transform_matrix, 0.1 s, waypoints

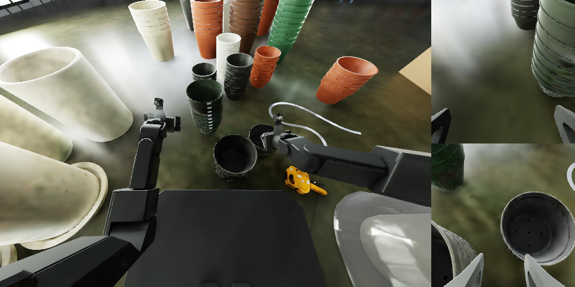R 529 -205 301, 70 14 -70, 22 -98 2, 41. L 612 263 330, 85 7 -52, 0 -99 -14, 99. Base. Camera 218 24 768, 50 1 -86, 1 -100 -1
right matrix: 0.684 0.217 0.697 0.529 0.167 -0.976 0.139 -0.205 0.710 0.022 -0.704 0.301; gripper: 0.041
left matrix: 0.523 -0.002 0.852 0.612 -0.119 -0.990 0.071 0.263 0.844 -0.138 -0.518 0.330; gripper: 0.099
base: 0.000 0.000 0.000

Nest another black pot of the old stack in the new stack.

right matrix: 0.684 0.228 0.693 0.515 0.171 -0.974 0.152 -0.190 0.709 0.014 -0.705 0.302; gripper: 0.042
left matrix: 0.538 -0.007 0.843 0.612 -0.118 -0.991 0.067 0.263 0.835 -0.136 -0.534 0.329
base: 0.000 0.000 0.001
